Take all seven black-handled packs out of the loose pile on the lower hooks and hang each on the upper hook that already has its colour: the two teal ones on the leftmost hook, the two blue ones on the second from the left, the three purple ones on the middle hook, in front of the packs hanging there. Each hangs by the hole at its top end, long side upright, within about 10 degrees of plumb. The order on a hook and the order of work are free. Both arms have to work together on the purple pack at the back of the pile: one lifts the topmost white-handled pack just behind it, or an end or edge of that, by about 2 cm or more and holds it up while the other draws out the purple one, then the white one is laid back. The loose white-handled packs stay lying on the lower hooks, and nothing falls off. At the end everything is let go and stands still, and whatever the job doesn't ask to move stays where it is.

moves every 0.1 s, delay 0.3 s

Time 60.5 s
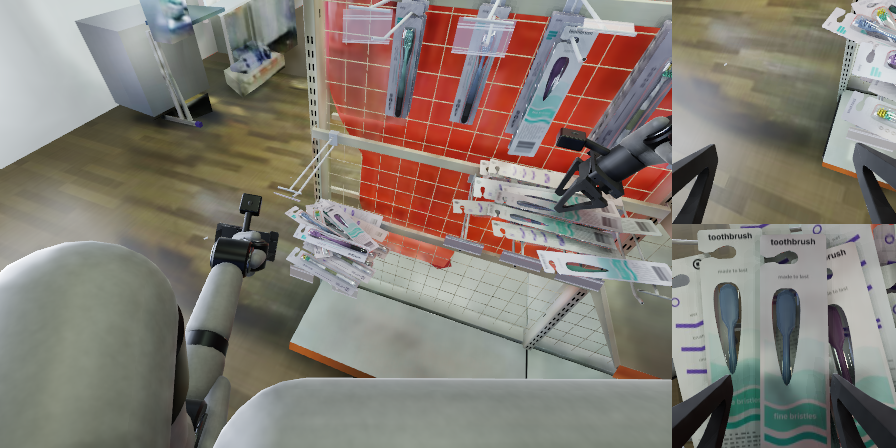C546 R613615375457589513547510588061e612557280 L449656386488566575598521497089e457604268

R505506506505500498500
R504510503503499499500
R501514499
R499513498
R498510499
R500509499
R500510499e499497502
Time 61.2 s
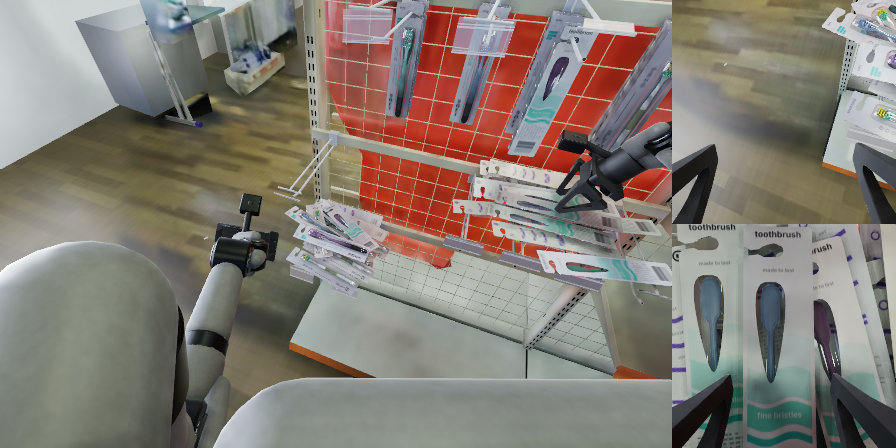C546 R615618377458589518547505588061e612558280 L449656386488566575598521497089e457604268

R499510499e499497502
R499508498
hold
hold
hold
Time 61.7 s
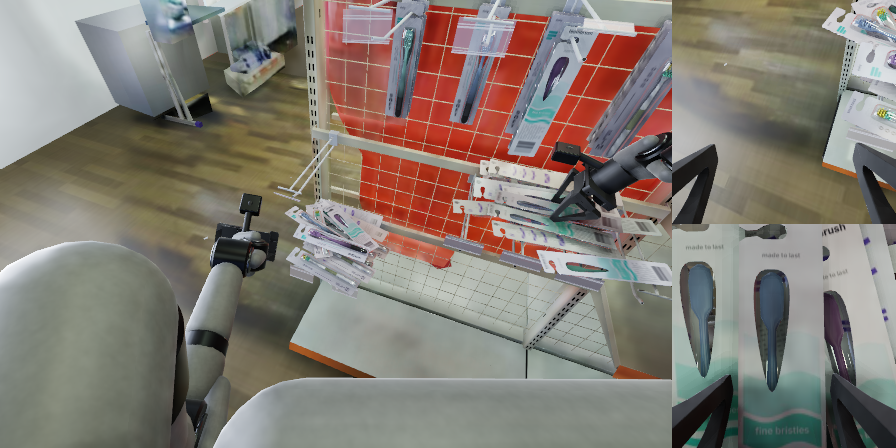C546 R615623376459590517547505588061e611559281 L449656386488566575598521497089e457604268

hold
hold
hold
hold
hold
R500499500500500500479
